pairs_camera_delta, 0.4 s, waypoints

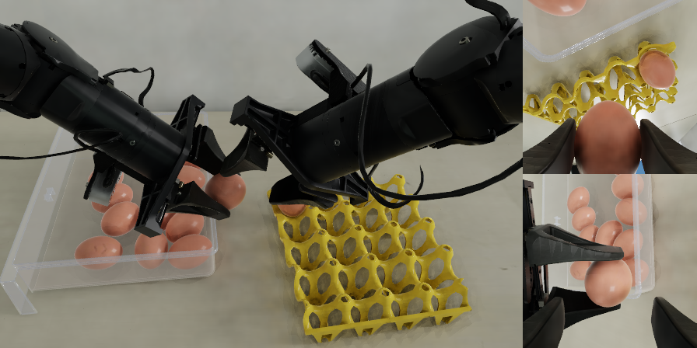R -4 4 431, -66 30 69, 73 46 50, 59. L -46 20 472, 68 49 55, 18 -83 52, 42. Camera 457, 1 -75 -66

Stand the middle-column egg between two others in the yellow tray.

R: position x=-34 y=+13 z=+37 rotation rx=+0.1 ry=+0.1 rz=+0.1 grip=+1 | L: position x=+0 y=+0 z=+0 rotation rx=+0.0 ry=+0.0 rz=+0.0 grip=-6
